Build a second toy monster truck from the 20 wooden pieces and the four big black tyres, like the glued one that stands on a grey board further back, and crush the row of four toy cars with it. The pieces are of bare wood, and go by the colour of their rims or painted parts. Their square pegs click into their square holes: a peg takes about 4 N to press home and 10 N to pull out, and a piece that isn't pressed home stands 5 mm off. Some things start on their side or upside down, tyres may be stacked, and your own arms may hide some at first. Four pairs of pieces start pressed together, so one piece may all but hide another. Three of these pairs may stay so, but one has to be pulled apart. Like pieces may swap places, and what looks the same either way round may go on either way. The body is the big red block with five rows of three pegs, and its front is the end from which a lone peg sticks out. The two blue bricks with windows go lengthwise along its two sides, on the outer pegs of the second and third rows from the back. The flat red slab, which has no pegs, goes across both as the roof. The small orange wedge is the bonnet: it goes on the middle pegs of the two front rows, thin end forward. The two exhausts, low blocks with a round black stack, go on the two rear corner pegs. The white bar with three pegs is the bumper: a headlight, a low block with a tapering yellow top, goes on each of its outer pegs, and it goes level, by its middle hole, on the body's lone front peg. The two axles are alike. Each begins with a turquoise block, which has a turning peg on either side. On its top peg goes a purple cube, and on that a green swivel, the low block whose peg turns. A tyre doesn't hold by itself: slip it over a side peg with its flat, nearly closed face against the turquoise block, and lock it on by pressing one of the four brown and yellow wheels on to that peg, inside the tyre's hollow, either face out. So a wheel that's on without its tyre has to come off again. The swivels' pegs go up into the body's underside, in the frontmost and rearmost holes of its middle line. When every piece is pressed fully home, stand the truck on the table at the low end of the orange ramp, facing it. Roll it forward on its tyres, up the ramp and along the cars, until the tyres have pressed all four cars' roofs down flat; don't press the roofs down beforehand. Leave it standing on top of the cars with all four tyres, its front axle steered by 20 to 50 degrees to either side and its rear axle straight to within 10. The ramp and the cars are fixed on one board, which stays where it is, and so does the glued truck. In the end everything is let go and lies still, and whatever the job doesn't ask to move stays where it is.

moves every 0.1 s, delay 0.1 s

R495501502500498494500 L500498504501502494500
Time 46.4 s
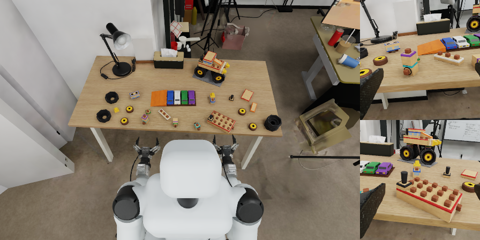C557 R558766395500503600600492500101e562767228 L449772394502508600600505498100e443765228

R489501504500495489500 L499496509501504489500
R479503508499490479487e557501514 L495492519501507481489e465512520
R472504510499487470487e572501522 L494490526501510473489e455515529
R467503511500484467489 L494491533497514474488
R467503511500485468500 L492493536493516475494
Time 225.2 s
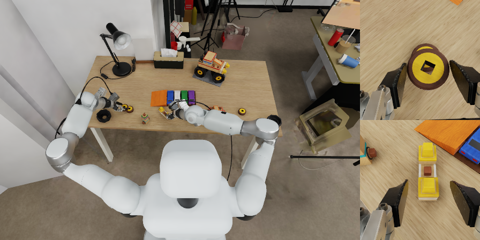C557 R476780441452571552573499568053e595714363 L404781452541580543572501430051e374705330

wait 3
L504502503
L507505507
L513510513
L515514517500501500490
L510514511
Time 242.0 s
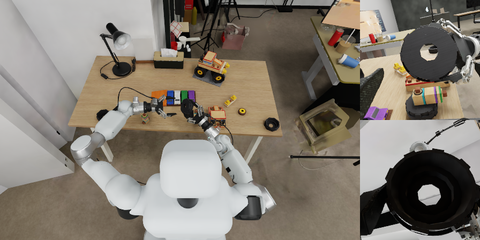C557 R503748433431474567449584480092e596778300 L495749430600505508507513401100e387724343

L531502498
L527502498
L523502499
L519502499
L517502499
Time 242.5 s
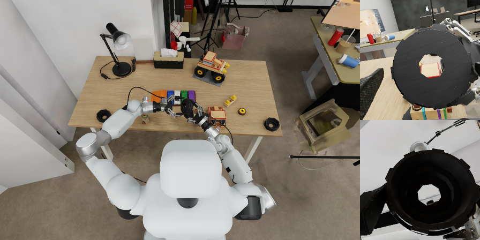C557 R503748433431474567449584480092e595778300 L508749431600505508507513401100e391725347

L510502499499501501477
L505502498499501501477e502505500
L501502499500500501483e500505498
L500501500500500500486
L500501500500500500486
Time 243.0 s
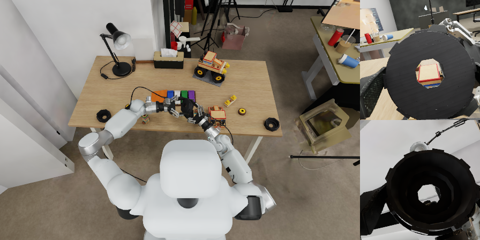C557 R503749433431474568449584480092e595778300 L511750430600506507506513401092e393726348

L500501500500500500486
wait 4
R500499499500500500514
R500499499500500500510
R500500500500500500508
R501502501
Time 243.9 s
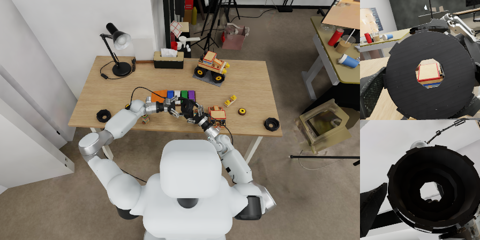C557 R502748433431474567449584480099e596778299 L511750430600506507506513401092e393727348

R501502501
R501502501
hold
R512506489
R524510477
R530512471
R529511470e512494461
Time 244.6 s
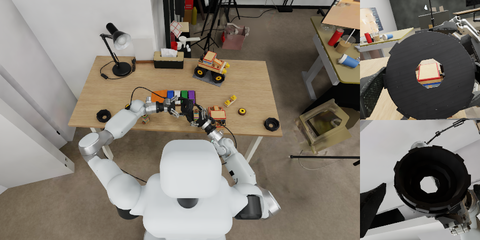C557 R509751427431474567449584480100e600776294 L511750430600506507506513401092e393727348

R517506482e502499474
R506503494
R500498499
hold
hold
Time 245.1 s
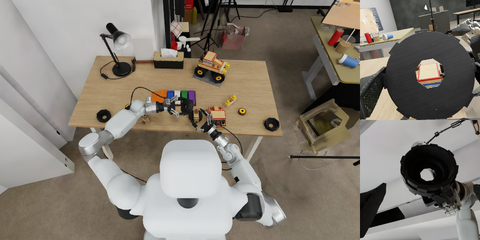C557 R515753421431474568449584480100e602775285 L511750430600506507506513401092e392726348

hold
L491500501499499503490
L481501503498497505490
L462503506497495508490
L449507506495494511490
L441508508495493513490
L441507507495494513490
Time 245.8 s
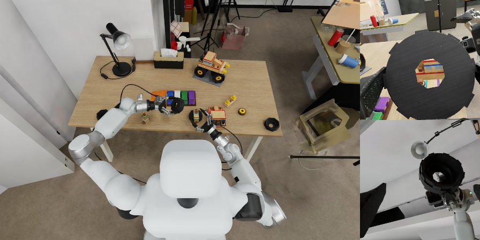C557 R515753421431474568449584480100e602775285 L494751433597520514513508401092e385721342

L442509506495494513490e484491481
L440511509495493513490e486494482
L440511511495492512490
L440513511495492512490
L440514510495493512490
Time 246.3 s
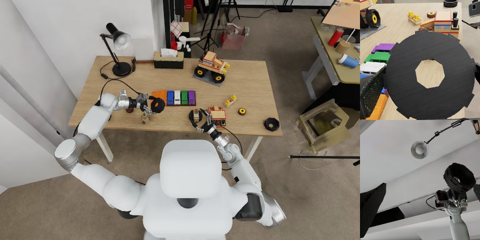C557 R515753421431474568449584480100e602775285 L464757437588543522523503403092e377714333

L439518509494493513490
L439519510494492513490
L440519510495492512490e499498498
L441521509495493512490e500500501
L443520509495493511490
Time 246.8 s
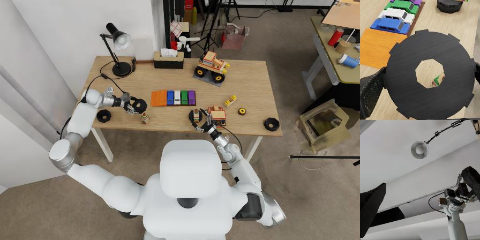C557 R515753421431474568449584480100e602775285 L434766441572564526534500406092e376710332

L445520509495493511490
L446523508495493511490
L447525508495493511490
L448526507495493510490
L449525507495494510490
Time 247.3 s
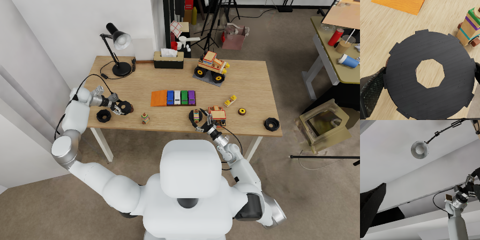C557 R515753421431474568449584480100e602775285 L407776445556578528544500410092e378709335

L448526506495494511490
L468515504497496507490
L488506500499498502490
L498502499
L499502499
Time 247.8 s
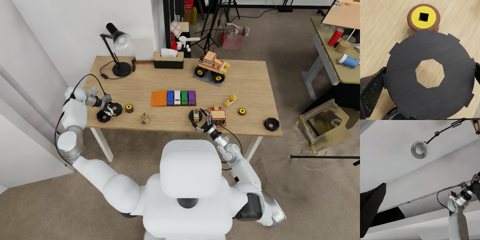C557 R515753421431474568449584480100e602775285 L392784448545585527550501413092e381709340

L499502499
L499503499
L499502499
L499502499
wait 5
L504500502
L508500505
L518500510
L525500514
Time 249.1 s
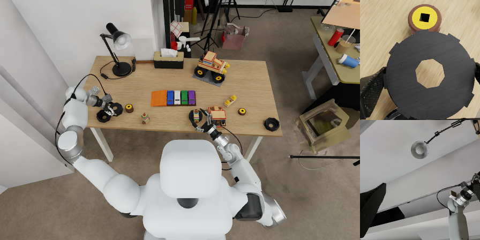C557 R515753421431474568449584480100e602775285 L394784449545585527550501414092e382709341

L529500516
L528499516
L528498517
L527498517
L518501512
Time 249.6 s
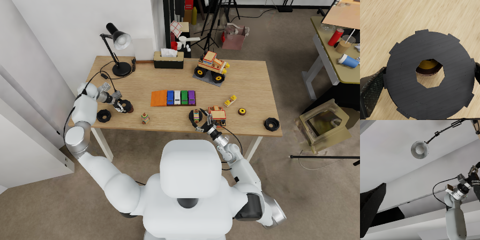C557 R515753421431474568449584480100e602775285 L407785456545585527550501413092e387710347

L509505507
L501509503
L501510501
L501510501
L501509501
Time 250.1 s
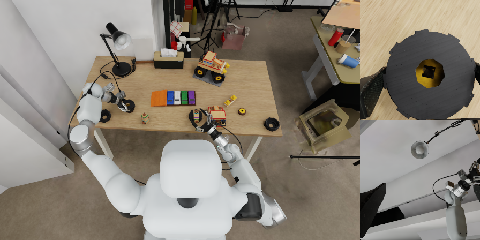C557 R515753421431474568449584480100e602775285 L411789458545585527550501413092e390711350

L501509501
L501509501
L501507502
L499506501
L499502501
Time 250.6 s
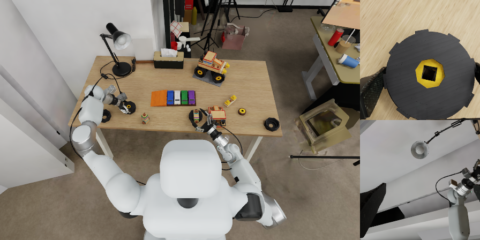C557 R515753421431474568449584480100e602775285 L411794459545585527550501413092e391713350

hold
hold
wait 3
R511502500497501495500 L500499501500500500514
R521505500495501490500 L500500501500500500510
R543507502492503482500 L500500500500500499508
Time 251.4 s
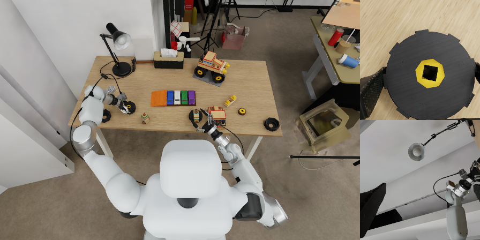C557 R517754421430479568453585478100e606772284 L411794459545585527550501413095e391714351

R557512502488504476500e536468486
R565510501488504473500e532468488 L498494498
R566508501488505474500 L496489497
R566509503487505473500 L493476493504505503500
R564510502487504473500e520474508 L493467489507510506500
